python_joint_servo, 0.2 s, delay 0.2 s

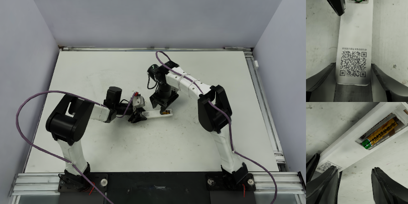R joints 38 132 115 -74 0 80, 327 -13 61, -1 0 -100, -68 -74 1, 34. L joints -21 109 42 25 53 33, 315 57 21, 14 -90 -41, -99 -16 2, 37. Camera -159 13 945, 51 0 -86, -1 -100 -1
right.servo_j([0.657, 2.300, 1.999, -1.293, -0.008, 1.392])
right.gripper.move(0.034)
left.servo_j([-0.369, 1.899, 0.737, 0.429, 0.925, 0.583])
left.gripper.move(0.037)

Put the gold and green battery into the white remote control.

left.servo_j([-0.500, 1.763, 0.487, 0.756, 0.589, 0.272])
left.gripper.move(0.000)
